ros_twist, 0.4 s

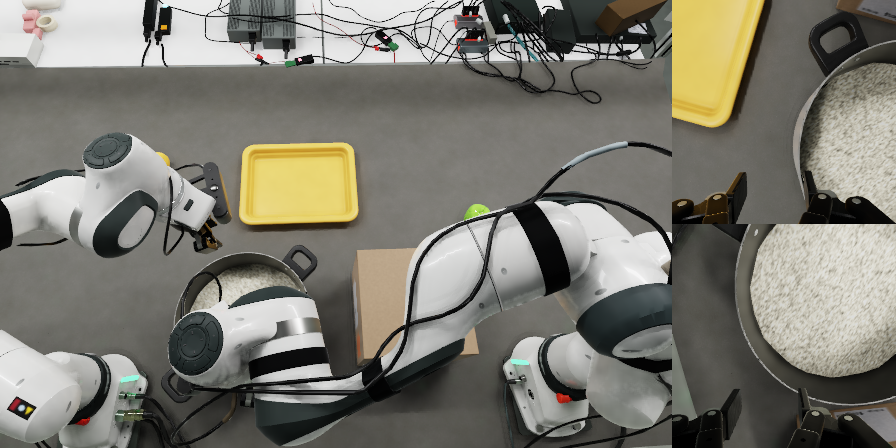R 9 120 235, -1 -10 -100, 99 -15 0, 52. L 294 248 217, 1 -18 -98, -96 -28 4, 52. Camera -50 11 1052, 40 -4 -92, -4 -100 2

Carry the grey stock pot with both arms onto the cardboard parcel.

right_twist: {linear: {x: -0.047, y: 0.058, z: -0.041}, angular: {x: -0.02, y: 0.02, z: 0.26}}
right_gripper: {position: 0.051}
left_twist: {linear: {x: -0.029, y: -0.025, z: -0.026}, angular: {x: -0.03, y: -0.03, z: -0.19}}
left_gripper: {position: 0.052}
